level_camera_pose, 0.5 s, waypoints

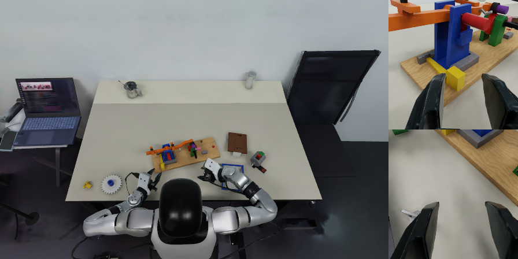R 55 984 441, -74 60 31, 39 1 92, 44. L -152 990 446, 46 18 87, 88 0 -47, 33. Camera 1068, 2 82 57, 100 -2 0
R514746360426560531539501592044 L462748361546518587588500453033

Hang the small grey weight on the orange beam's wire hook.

R516751349427568499499500600045 L462748361546518587588500453034
